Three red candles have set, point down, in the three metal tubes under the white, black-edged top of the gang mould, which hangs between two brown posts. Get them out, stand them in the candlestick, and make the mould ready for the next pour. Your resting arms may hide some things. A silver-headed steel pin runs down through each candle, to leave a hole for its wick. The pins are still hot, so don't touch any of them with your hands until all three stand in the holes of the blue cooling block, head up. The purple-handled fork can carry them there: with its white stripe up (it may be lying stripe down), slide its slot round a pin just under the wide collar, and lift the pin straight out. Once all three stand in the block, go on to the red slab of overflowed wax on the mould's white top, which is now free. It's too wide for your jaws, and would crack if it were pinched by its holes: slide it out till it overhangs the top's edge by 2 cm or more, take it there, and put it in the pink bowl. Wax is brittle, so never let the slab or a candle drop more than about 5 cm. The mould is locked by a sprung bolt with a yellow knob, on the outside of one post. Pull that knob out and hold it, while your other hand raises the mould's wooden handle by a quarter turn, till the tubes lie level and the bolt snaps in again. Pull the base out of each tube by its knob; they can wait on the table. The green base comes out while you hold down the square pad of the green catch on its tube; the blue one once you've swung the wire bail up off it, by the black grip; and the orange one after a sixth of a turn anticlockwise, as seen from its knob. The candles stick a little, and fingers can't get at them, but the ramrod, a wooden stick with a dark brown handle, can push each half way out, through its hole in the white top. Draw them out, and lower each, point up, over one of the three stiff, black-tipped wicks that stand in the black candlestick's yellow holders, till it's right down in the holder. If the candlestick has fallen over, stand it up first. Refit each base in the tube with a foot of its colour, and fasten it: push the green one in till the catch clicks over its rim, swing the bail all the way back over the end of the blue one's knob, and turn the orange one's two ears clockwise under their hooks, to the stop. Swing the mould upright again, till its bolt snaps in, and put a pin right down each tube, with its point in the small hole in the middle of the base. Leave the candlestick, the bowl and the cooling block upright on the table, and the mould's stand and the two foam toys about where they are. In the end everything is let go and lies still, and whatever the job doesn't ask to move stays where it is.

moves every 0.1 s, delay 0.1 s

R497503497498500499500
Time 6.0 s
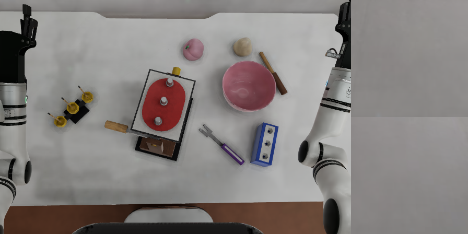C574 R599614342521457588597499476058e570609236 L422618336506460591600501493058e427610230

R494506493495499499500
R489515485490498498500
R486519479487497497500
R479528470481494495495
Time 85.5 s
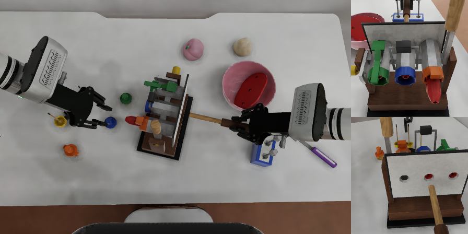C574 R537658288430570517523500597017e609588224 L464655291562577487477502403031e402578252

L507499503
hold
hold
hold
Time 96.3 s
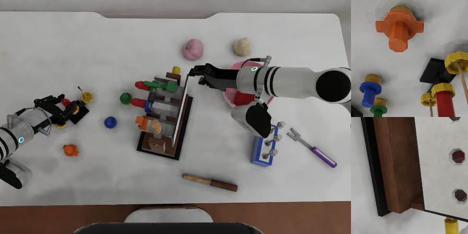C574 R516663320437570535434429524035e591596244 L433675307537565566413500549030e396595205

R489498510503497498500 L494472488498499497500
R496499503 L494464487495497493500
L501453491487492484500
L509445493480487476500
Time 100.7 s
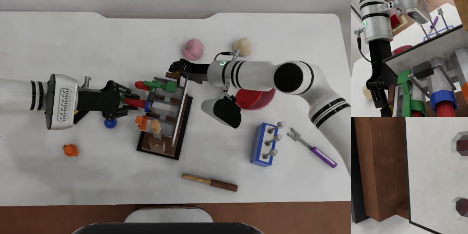C574 R503669327438569536431429517020e578597251 L478660302581557516481550416021e403590242

L470494504507501504490
L468486500516505510490
L466480497523508516490
L464475495527513523490
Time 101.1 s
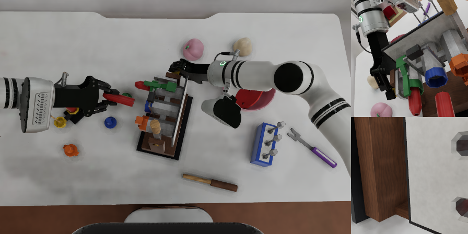C574 R503669327438569536431429517020e578597251 L466656304575562522471561426021e396585238

L459475494529515527490e468466468
L459478494529516528490e474467469
L459483493528516529490
L461489493526517530490
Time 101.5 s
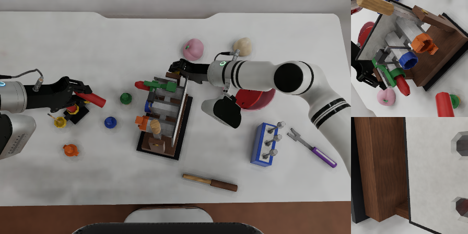C574 R503669327438569536431429517020e578597251 L451647302556575536434566464021e384573226

L462494493525517530490
L464501493523516528490
L467506492520515527490
L469515492517514526490
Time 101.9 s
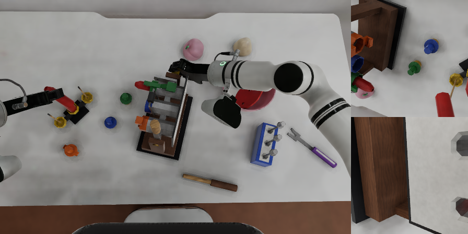C574 R503669327438569536431429517020e578597251 L438645301536578552410543499021e380564216

L472520492516513526490
L480521492511509519490
L488519493507506512490
L494510497503503506490
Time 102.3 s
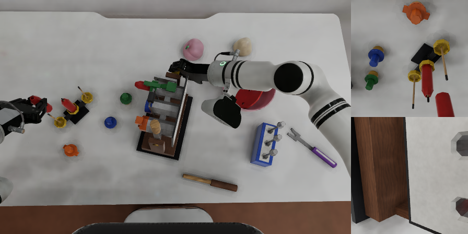C574 R503669327438569536431429517020e578597251 L426651299519575564403506522021e382572204

L497505498
hold
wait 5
L500504498
L500507496498500500490
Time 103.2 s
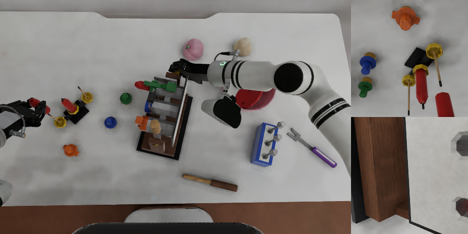C574 R503669327438569536431429517020e578597251 L425654298517574565403500525021e383575202

L500511497
L500512499
L500517500
L501521500
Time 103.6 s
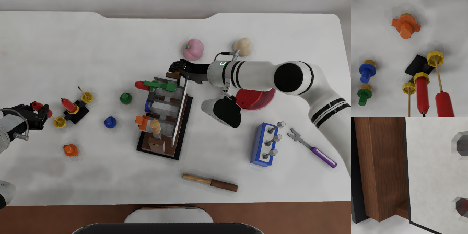C574 R503669327438569536431429517020e578597251 L424658297517575564403500525021e384577202

L500527499
L501530499
L501530499
L501528500
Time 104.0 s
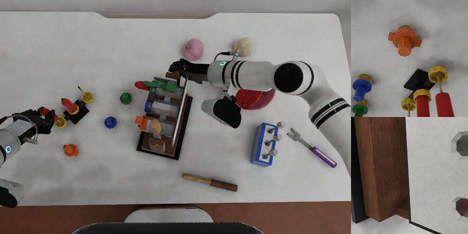C574 R503669327438569536431429517020e578597251 L424668297517575564403500525021e387583202

L501523500
L501519501
L501510501500500500514
L501503500500500500511
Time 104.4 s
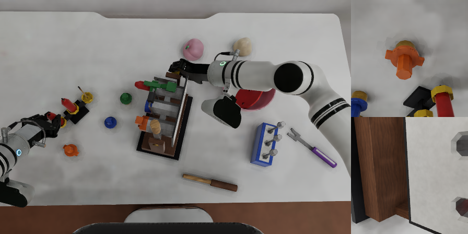C574 R503669327438569536431429517020e578597251 L424678297517575564403500525021e390588202

L501499500500500500509
hold
L499490496
L497480491
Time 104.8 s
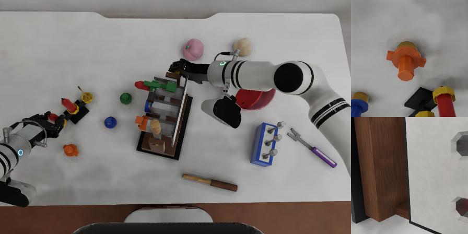C574 R503669327438569536431429517020e578597251 L425678297517575564403501525030e391589202

L497471492496497498500
L498468493491494496500
L507464505483488493500e478460550
L513465513476482490500e484456576
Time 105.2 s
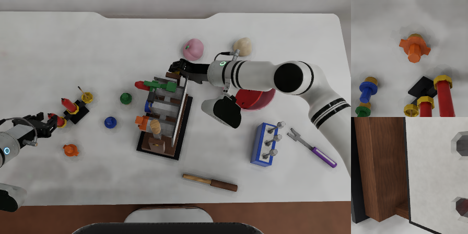C574 R503669327438569536431429517020e578597251 L425667293517581557402510515030e386579206

L524465523475480488500
L532469525474475484500
L544478524475472479500
L550484523476470477500
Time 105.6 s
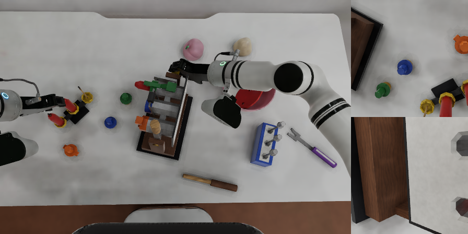C574 R503669327438569536431429517020e578597251 L436656300522593529408530473030e386569234

L555492519476469475500
L558496519478469474500
L558501517480469474500
L557503516481470475500
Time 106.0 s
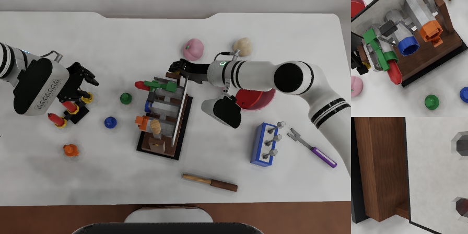C574 R503669327438569536431429517020e578597251 L454653307542589515440540431030e396573248

L544504511486478481500
L532503507491486488500
L516501503496493494500
L506500501
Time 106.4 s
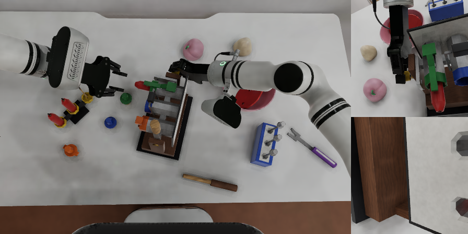C574 R503669327438569536431429517020e578597251 L471654312560579515477534409030e404581251

hold
hold
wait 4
L507504500
L514508500
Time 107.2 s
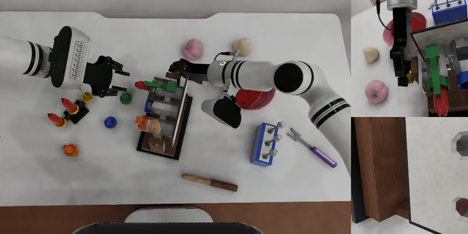C574 R503669327438569536431429517020e578597251 L473654312562577515480534408030e404582251

L522512499
L526514499
L523512498
L517509498
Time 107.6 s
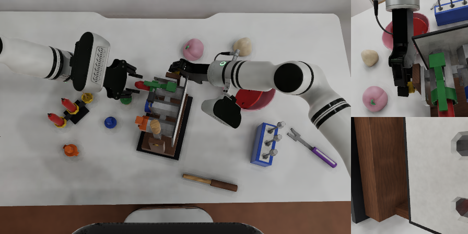C574 R503669327438569536431429517020e578597251 L481659312562577515480534408030e408585252

L509505500500500500470
L503502500500500500470
L500501500500500500480
L500501500500500500480
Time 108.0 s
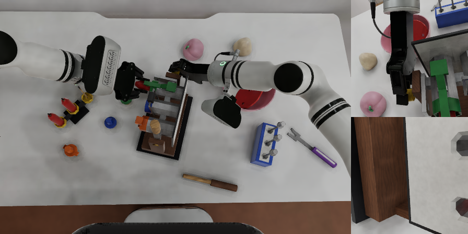C574 R503669327438569536431429517020e578597251 L485660312562577515480535408021e410586253

L500501500500500501480
hold
L493501501
L486501503
L474502506
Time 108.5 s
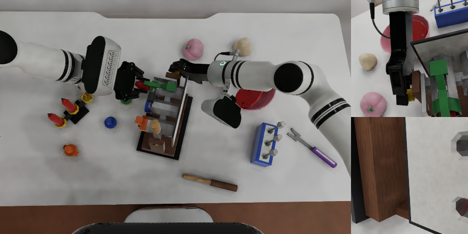C574 R503669327438569536431429517020e578597251 L484660312562577515479535409021e410586253

L467502507
L466498506502499503490
L470493504506500506490
L471486500514503514490
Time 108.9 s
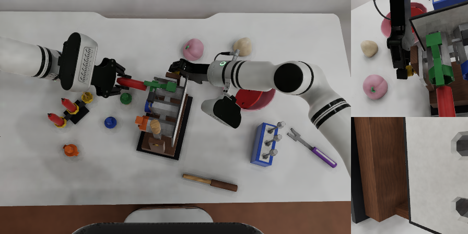C574 R503669327438569536431429517020e578597251 L472660315559579517478537410021e406584251

L470482497519504521490
L471479496522507526490
L469480498523508529490
L472483500522509531490
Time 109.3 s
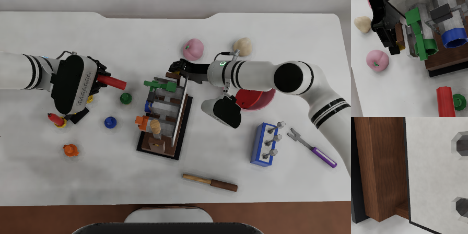C574 R503669327438569536431429517020e578597251 L460654314534586537461549422021e396577246

L474488501520508532490
L477490503519508533490
L480492503517507533490
L483495503512505534490
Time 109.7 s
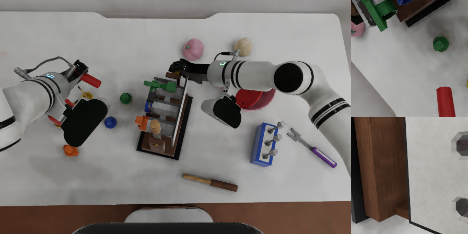C574 R503669327438569536431429517020e578597251 L447650315498581559431542441021e399576250

L484497503509504535490
L490499503508503532490
L493503501507502529490
L503507500504502519490
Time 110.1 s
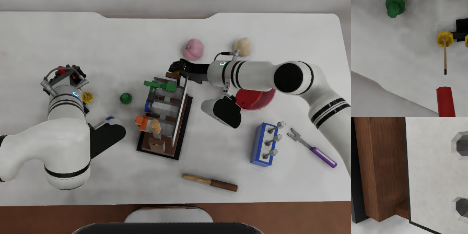C574 R503669327438569536431429517020e578597251 L438650316465563569415511448021e416584258

L508510498502501511490
L507506499501500504490
L503502499
hold
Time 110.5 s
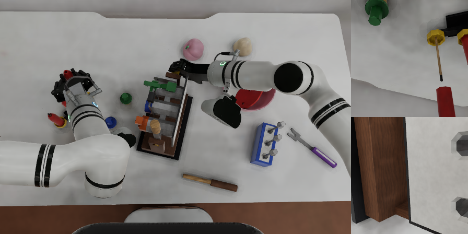C574 R503669327438569536431429517020e578597251 L440653316458556571414499449021e426589259

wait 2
L500502500
L501506500
L502511500
L501514499
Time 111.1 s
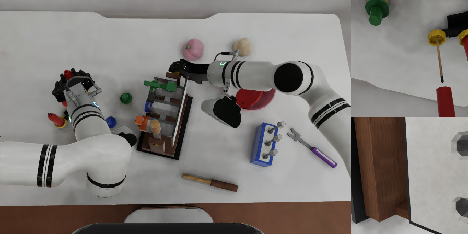C574 R503669327438569536431429517020e578597251 L440654316457556571414500449021e427590258

L501519499e499513488
L500523499e500516486
L500529497
L500531498
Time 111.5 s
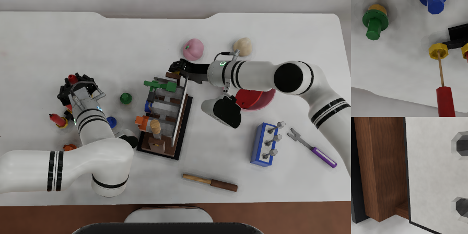C574 R503669327438569536431429517020e578597251 L440662316457555571414500449021e428595255

L501530499
L502528499e506515485
L502523499e505514484
L501521496
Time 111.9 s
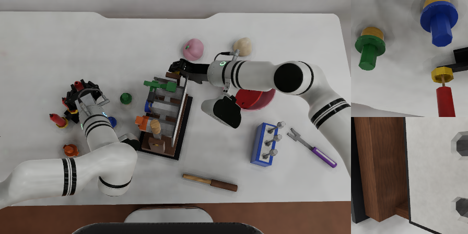C574 R503669327438569536431429517020e578597251 L440673317457555572414500449021e431599250

L500512498499500499514
L501504499499501499511
L500500499500500500509
Le499503495
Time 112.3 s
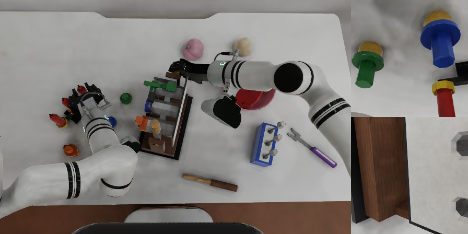C574 R503669327438569536431429517020e578597251 L440676316458556571414500449029e432601248

L504492493e497503494
L507484487
L509482484497500497500
L507483483493500496500
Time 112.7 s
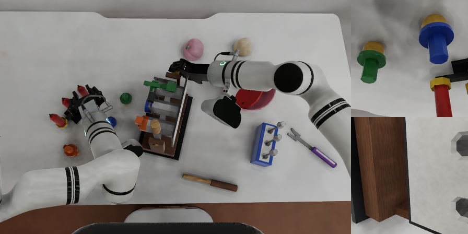C574 R503669327438569536431429517020e578597251 L442674313458556571414500449030e431602247

L504492482485500491500
L503499482479500487500
L499501480475500484500
L497503476472501483500
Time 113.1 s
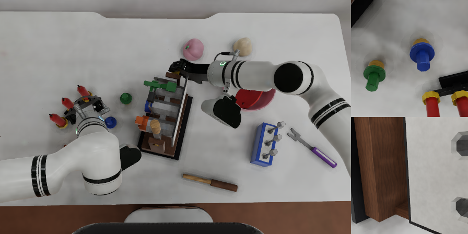C574 R503669327438569536431429517020e578597251 L445671303468579553414499450030e421597249

L492502470473502484500
L488503465475503485500
L480504456481506490500
L472504452487508494500
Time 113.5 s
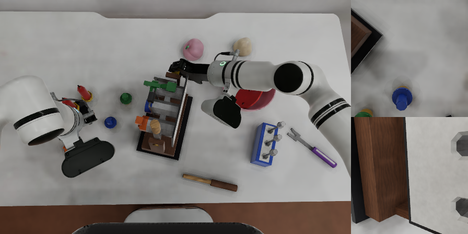C574 R503669327438569536431429517020e578597251 L444673289490598520410500456030e406588247

L473505454498509499500
L476503464509508503500
L486503472515507505500
L493502482518504507500
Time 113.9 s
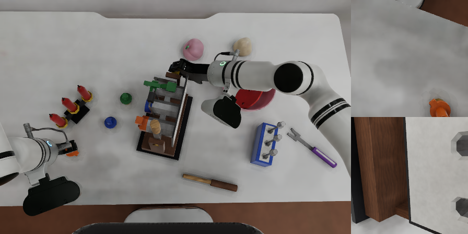C574 R503669327438569536431429517020e578597251 L434675273492597522406500467030e395587233

L500502489519503506500
L504501492519502505500
L504501495521502505500
L505502497523502506500
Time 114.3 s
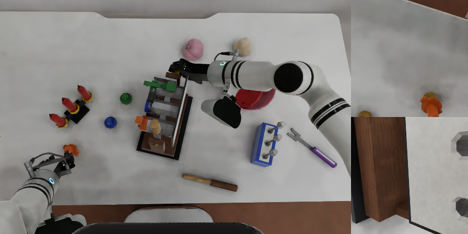C574 R503669327438569536431429517020e578597251 L432675270485588546404499471030e395594218

L506502498524501507500
L507502499524501507500e533519444
L506502499519501506500e531513452
L503505495512499504500
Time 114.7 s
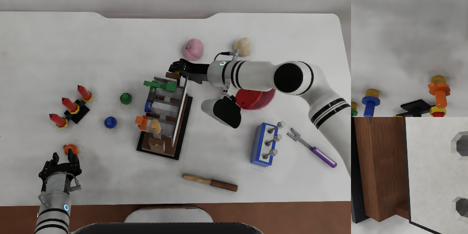C574 R503669327438569536431429517020e578597251 L434674272480564574404501473030e404601200

L502501499506500503500
L502500500e507502492
Le503500493
hold
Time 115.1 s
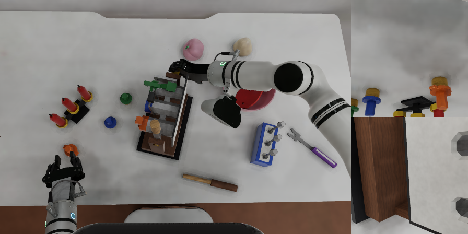C574 R503669327438569536431429517020e578597251 L435675270477555580404500473030e410604192

hold
L500499501
hold
hold
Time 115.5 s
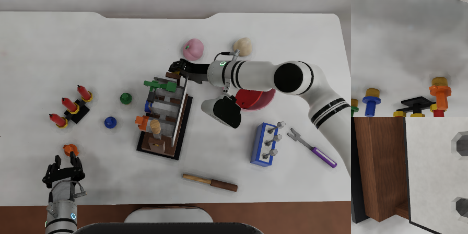C574 R503669327438569536431429517020e578597251 L435675270477555581404500473030e410604192

hold
L498506506500497500500
L496513512500495500500
L496520516501496499500e519509499
L497524517501497499500e519509499
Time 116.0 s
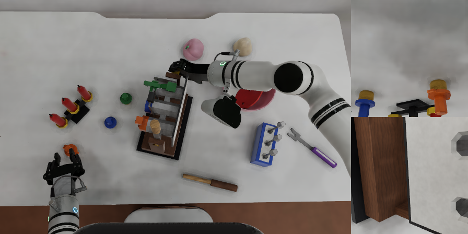C574 R503669327438569536431429517020e578597251 L434679274474554580405500469030e413606193

L497522511
L499516509
L500508506500500500470
L500503502500500500470
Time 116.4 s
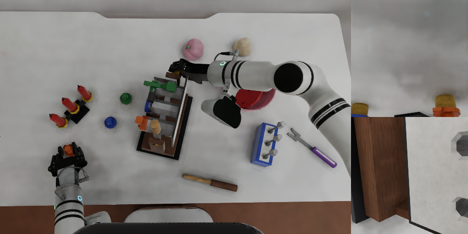C574 R503669327438569536431429517020e578597251 L432686278472554579406500466025e418608194

L501500501500500500481e503499493
L500500500500501500485e503499493
L501500499500500499485
L500500500500500500485
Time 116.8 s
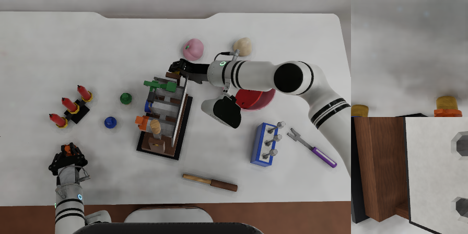C574 R503669327438569536431429517020e578597251 L432686279472554579406500467016e419608193

L499489501499500499490
L499478502
L490463511497498491490
L482455518493497484490
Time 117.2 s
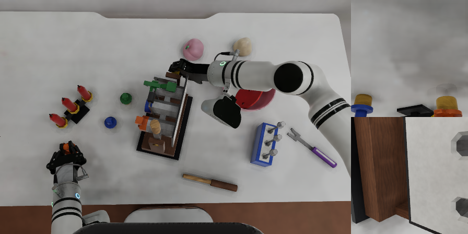C574 R503669327438569536431429517020e578597251 L432681279474557578406502467016e415606192

L487455522491494481490
L497464521489493482490e474489527
L507474517490491486490e494504533
L510480514493489491490
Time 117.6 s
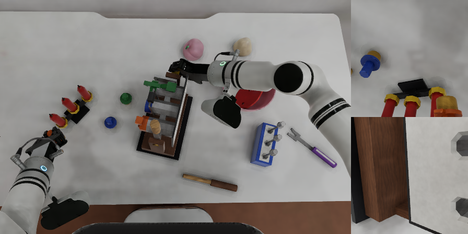C574 R503669327438569536431429517020e578597251 L428667285482574565412517456016e403601199

L514489509489491491490
L513491508486494490490
L515490510488494486490
L519490511491493482490
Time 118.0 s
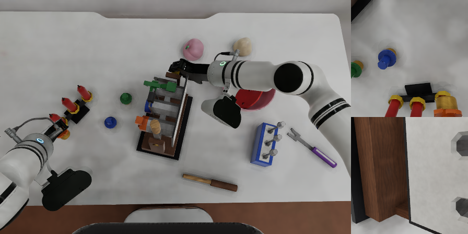C574 R503669327438569536431429517020e578597251 L432664287487587547421519442016e406604215

L525492509485488480490
L528493508479485480490
L537493509476484479490
L538495508474483479490
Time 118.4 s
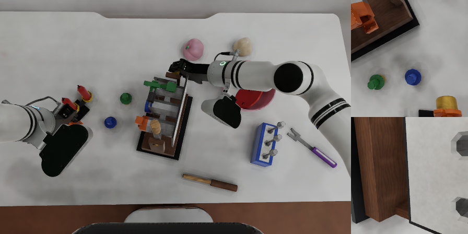C574 R503669327438569536431429517020e578597251 L443662289507597522440522423016e410601232

L541497507473483478490e518480547
L541498506473483478490e518478542
L537499507476483481490
L536500506477484483490
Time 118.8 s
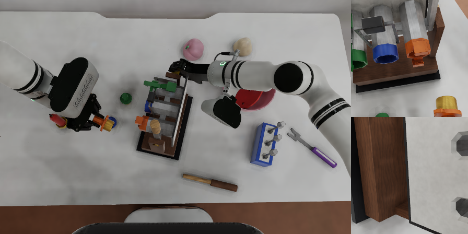C574 R503669327438569536431429517020e578597251 L459661290535593489464502407016e418594250

L528501504483489488490
L520500504487492492490
L510500503494496496490
L503500504
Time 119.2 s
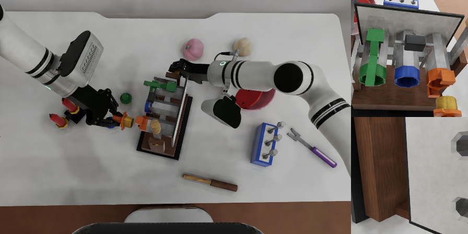C574 R503669327438569536431429517020e578597251 L470661290552581474476485404016e425586261

L499501503
L499501502
L499501503
L499501502
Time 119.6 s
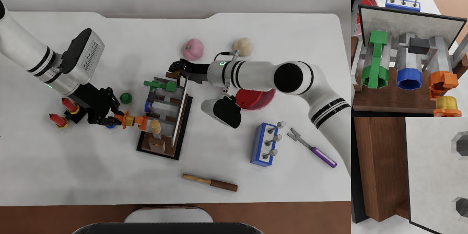C574 R503669327438569536431429517020e578597251 L470661291552581474476484404016e426585262

L498502501
L499501501
hold
hold
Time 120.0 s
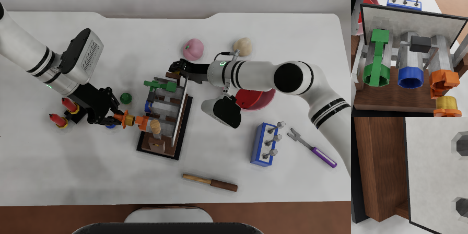C574 R503669327438569536431429517020e578597251 L470661291552581474477484404016e426586261

hold
L505500499
L511499497500500499490
L515500495
L515500495
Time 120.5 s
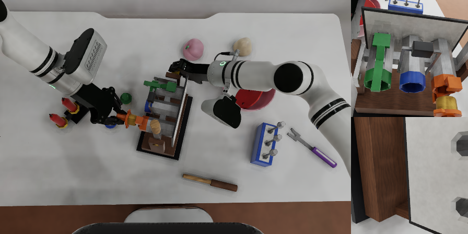C574 R503669327438569536431429517020e578597251 L472661291553581475477485404016e427587261

L514500495
L512500495
L513500496
L511500497
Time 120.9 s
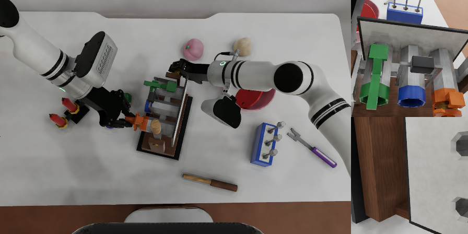C574 R503669327438569536431429517020e578597251 L477661290553581475477485404016e428590259

L507500498505500498490
L503500500510500497490
L503500500518500495490
L503500500523499494490
